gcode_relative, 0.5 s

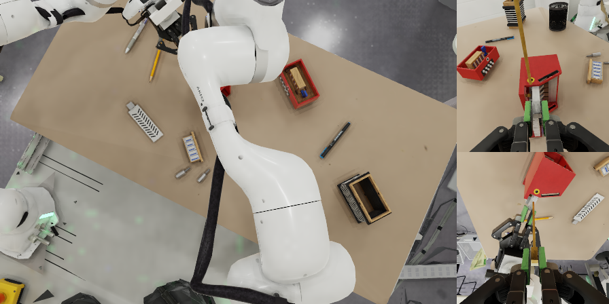R 584 72 271, -4 34 -94, -100 -10 0, 9. L 593 116 120, -35 -84 -42, -92 39 -2, 10. Camera 275 -137 1181, 11 6 -99, 43 -90 0

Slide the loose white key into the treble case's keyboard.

T1 G91 G1 X0.0 Y0.0 Z0.0 A0.0 B0.0 C0.0 S0.4
T2 G91 G1 X-1.3 Y-2.0 Z-1.1 A0.0 B-0.1 C-0.1 S4.2
